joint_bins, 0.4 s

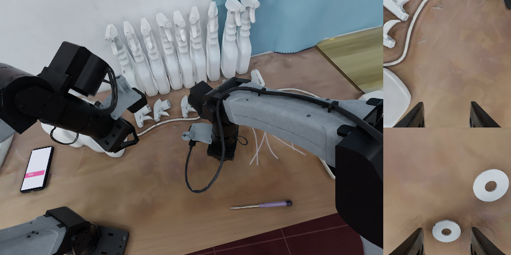R joints 48 126 97 -61 0 -37, 280 0 19, 0 -1 -100, 100 -9 0, 40. L joints -17 67 60 -64 5 12, 231 225 160, 28 -17 -94, -50 -86 1, 40. Camera 42 -1 552, 50 17 -85, 18 -98 -9

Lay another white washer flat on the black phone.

128 128 125 131 128 125 103 128 128 128 128 128 128 103
